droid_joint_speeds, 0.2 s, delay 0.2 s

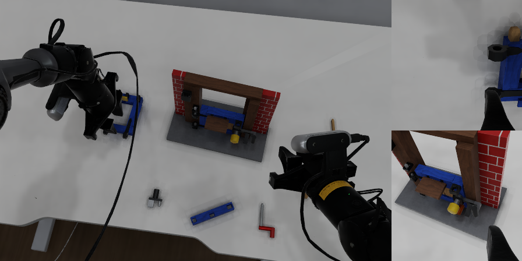R joints 30 81 -18 6 -22 9, 282 -151 190, 70 36 -62, 33 -93 -17, 27. L joints -10 122 -68 -11 40 -85, 356 208 59, -2 -17 -98, 99 -11 0, 35. Camera 5 -17 886, 39 5 -92, 13 -99 0

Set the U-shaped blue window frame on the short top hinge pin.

[0.00, 0.00, 0.00, 0.00, 0.00, 0.00, 0.73, -0.01, 0.00, -0.01, 0.00, 0.01, -0.01, 0.65]
